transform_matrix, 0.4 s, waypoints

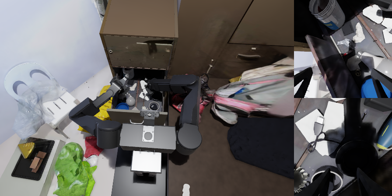R 466 -13 85, 4 -1 -100, 64 -77 3, 44. L 452 233 205, 58 -1 -82, -49 -80 -34, 99. Camera -197 -2 1278, 46 2 -89, 7 -100 1
right matrix: 0.766 0.641 0.040 0.466 0.642 -0.767 -0.008 -0.013 0.025 0.031 -0.999 0.085; gripper: 0.044
left matrix: 0.649 -0.495 0.579 0.452 -0.601 -0.799 -0.010 0.233 0.467 -0.341 -0.816 0.205; gripper: 0.099

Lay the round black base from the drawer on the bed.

right matrix: 0.759 0.651 0.004 0.452 0.651 -0.759 0.003 -0.020 0.005 0.000 -1.000 0.089; gripper: 0.042
